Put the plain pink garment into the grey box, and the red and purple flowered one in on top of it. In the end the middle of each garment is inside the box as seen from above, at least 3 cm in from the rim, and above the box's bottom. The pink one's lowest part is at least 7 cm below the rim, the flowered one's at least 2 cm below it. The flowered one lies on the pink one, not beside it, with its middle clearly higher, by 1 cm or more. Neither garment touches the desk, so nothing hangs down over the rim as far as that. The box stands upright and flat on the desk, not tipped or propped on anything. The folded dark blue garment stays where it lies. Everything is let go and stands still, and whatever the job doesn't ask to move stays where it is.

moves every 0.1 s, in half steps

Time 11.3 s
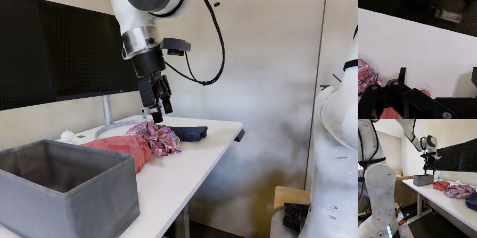C513 R494533378523597498476504403089e590442342

R480506514501512505500
R459514527504524509500
R438522543505538515500
R426526552504546516500
R418526557504550516500
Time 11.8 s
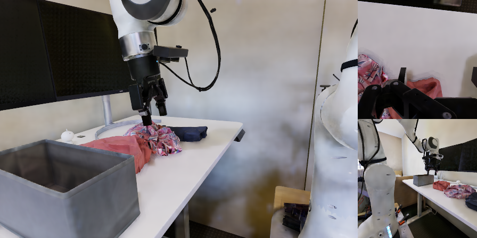C513 R487536383516599499461506408089e586442344

R414524556502552517500
R416522553503550515500
R423518548501544514500
R433514540502538513500
R452506527499526509500
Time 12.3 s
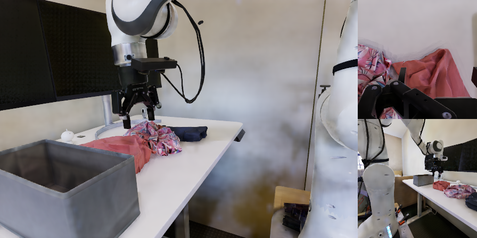C513 R475541391507600499439504421089e578443348

R462504522500522507500
R466502519500520507500
R468502519500520507500
R471502518499518506500
R474502517499516506500
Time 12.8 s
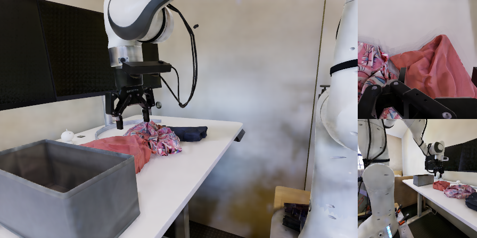C513 R470542394503600500431502428089e575444350

R474502517499514506500
R474502517499514506500
R477502516500514504500
R481502512498512503500
R485500510498508503500
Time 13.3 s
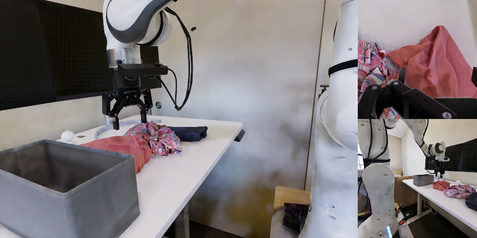C513 R467543396501600501427501432089e573444351

R489498507499506502500
R492496507
R493496505
R493496505
R494498506
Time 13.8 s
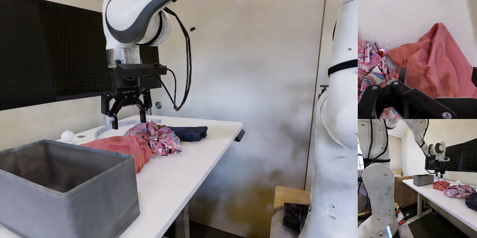C513 R466543397500600501426501433089e572444351

R495500504
hold
hold
hold
hold
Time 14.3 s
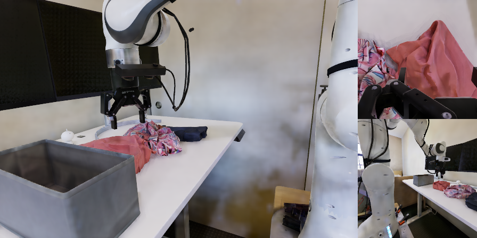C513 R465543397500600500425500434089e571444352

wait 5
R509522501
R515544502
R517570503
R516584505
R516582505
R512560503
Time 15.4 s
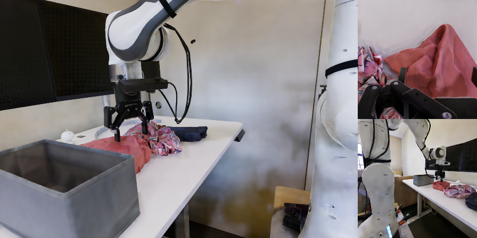C513 R467554398501600499424500434089e569445353

R510548503
R508538502
R508536502
R508534502
R508532502
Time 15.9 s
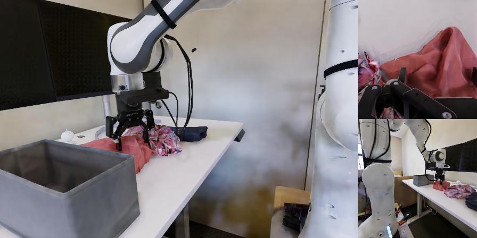C513 R467560398501600499424500435089e567446355

R505528503
R505528503
R507526504
R508524502
R508518502
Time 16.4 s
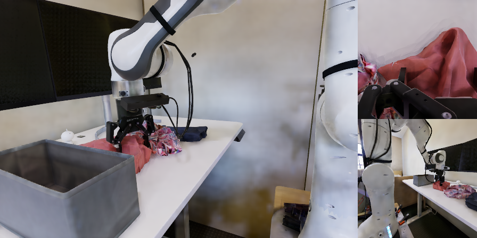C513 R467564398501600499424500435089e565446355

R508512502
R507508504
R507508504
R508506502
R508504502
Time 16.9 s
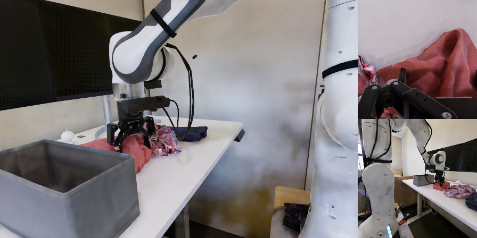C513 R467565398500600499424500435089e565446355

R505500503
R505496503
R503494502
R503494502
R503496499
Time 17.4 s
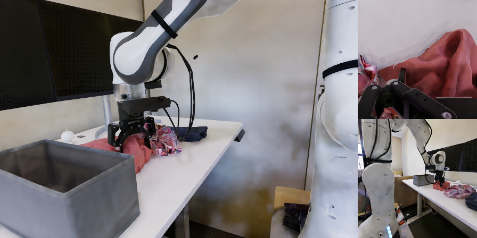C513 R467565398500600500425500434089e566446355

hold
hold
hold
hold
hold
R500500500500498500460
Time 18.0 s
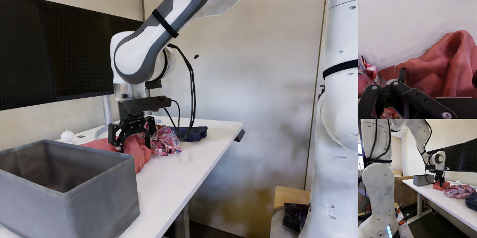C513 R468565398500600500425500434087e566446355

R500500500500498500460
R500500500500498500460
R500500500500500500460
R500500500500500500460
R500500500500500500460
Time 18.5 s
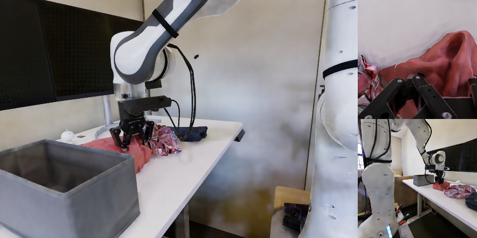C513 R468565398500600500425500433042e566446355

R500500500500500500460
R500500500500500500463
R500500500500500500473
R500500500500500500482
R500500500498500499488
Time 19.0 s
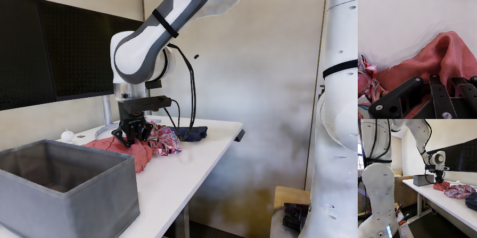C513 R468565398500600500425500433011e566446355

R500500500500500500489
R500500500500500500489
R500500500500500500489
hold
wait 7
R492472502
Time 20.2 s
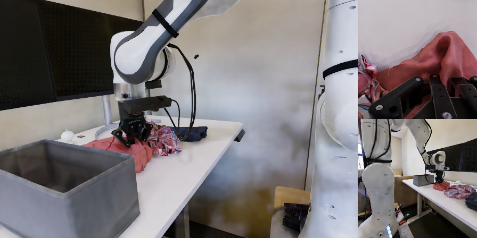C513 R468565398500600500425500433011e566446355

R485444503
R467400504
R452366507
R435346508
R425344505
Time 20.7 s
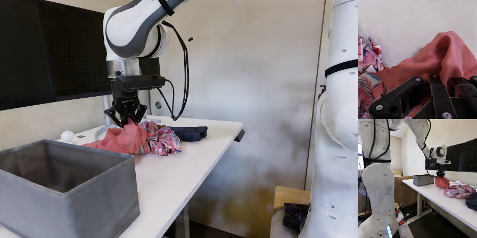C513 R463547400499600501425500433011e568445354

R419348504
R416354502
R419356504495504497490
R422356503496506495490
R433352503496510495490
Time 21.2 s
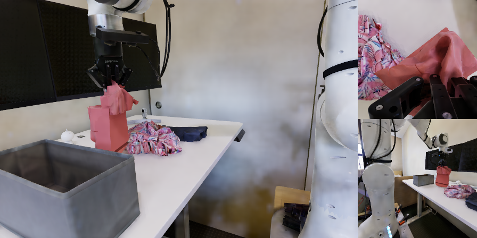C513 R454521401499600501426500433011e566446355

R442348501497514498490
R448346493497516498490
R452344483498518499490
R448360451499518497490
R441376422499520497490
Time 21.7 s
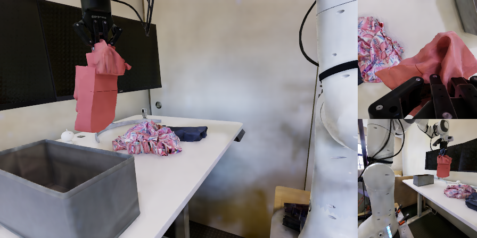C513 R449491398499600500420499439011e559449357

R440414405499518497490
R442446401499516497490
R446468406499514497490
R458484434499512497490
R460490433498510499490
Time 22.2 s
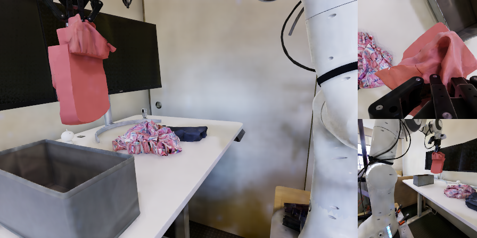C513 R443481382499600500417500445011e551452356

R464492426498510499490
R464494412498510499490
R470494425499510497490
R469494422501510498490
R469496419501510498490
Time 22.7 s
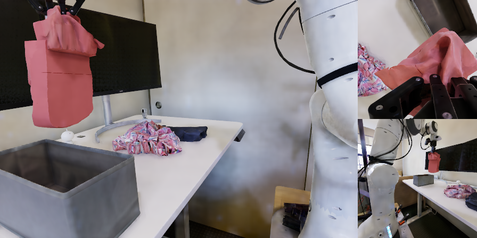C513 R439480369500600500415500448011e548453353

R467496414498510499490
R470496425498510499490
R475496432498510499490
R479498444500508500490
R484498449500508500490
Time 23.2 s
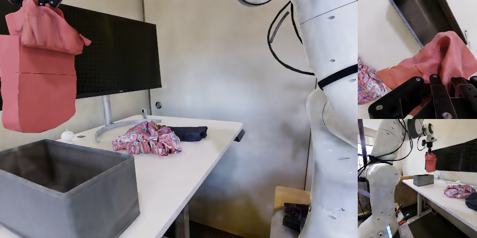C513 R435480355499600500413499451011e545455350

R486498452499508497490
R486498457498506499490
R486498464498506499490
R486500469
R488498470
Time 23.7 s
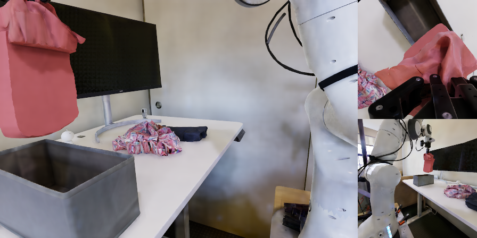C513 R434479349499600500412499453010e544456349

R489498471
R490498469501506498490
R490500473
R491500481
R490500485
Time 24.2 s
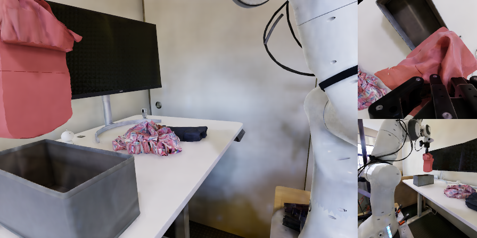C513 R434479347499600501411500454010e543456348

R493500489
R492500490
R493500489
R492500490
R492500493
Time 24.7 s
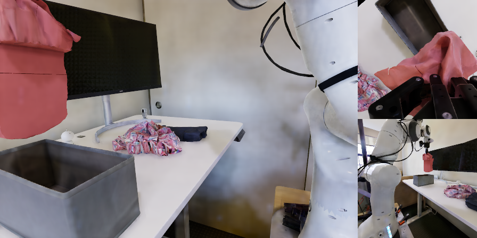C513 R433480346500600500411500455010e541457348

R496498495
hold
hold
hold
hold
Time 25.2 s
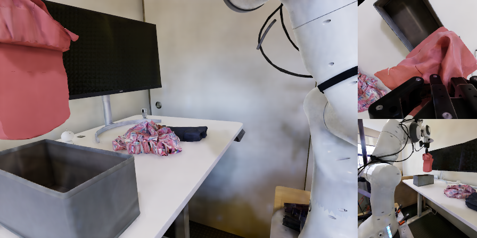C513 R433479345500600500410500455010e540458348

hold
hold
hold
hold
hold
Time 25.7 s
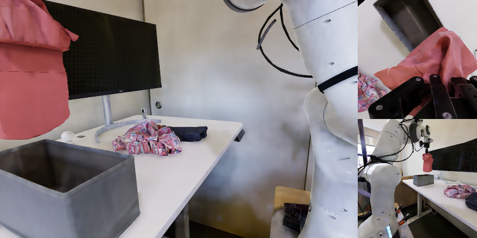C513 R433479345500600500411500455010e540458348

hold
hold
hold
hold
hold
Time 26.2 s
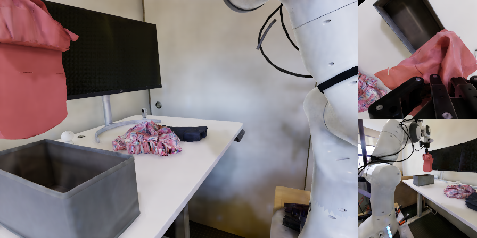C513 R433479345500600500411500455010e540458348

hold
hold
hold
hold
hold
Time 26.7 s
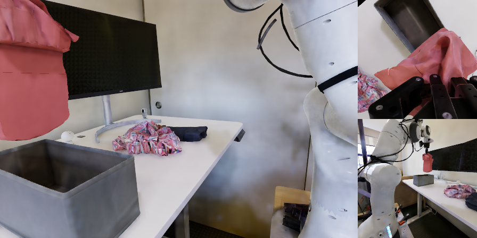C513 R433479345500600500411500455010e540458348

hold
hold
hold
hold
R496500502
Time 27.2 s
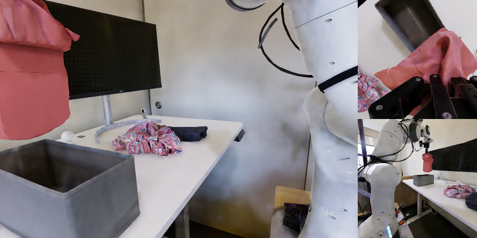C513 R434479345500600500411501455010e541458348

R496500502
R496500502
R496500502
R496500502
R496500502
R496500502
R483520497499512502490
R471540495499524502490
R465566496498522499490
R465586500499516497490
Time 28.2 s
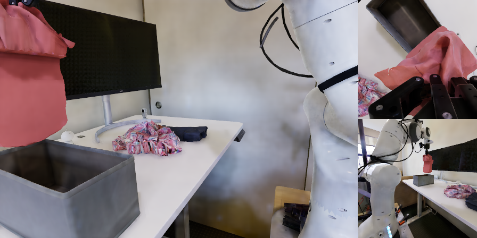C513 R430484345499600500408499462010e540458348

R473578503499510497490
R475582506498506499490
R479582508
R483580509
R486584508
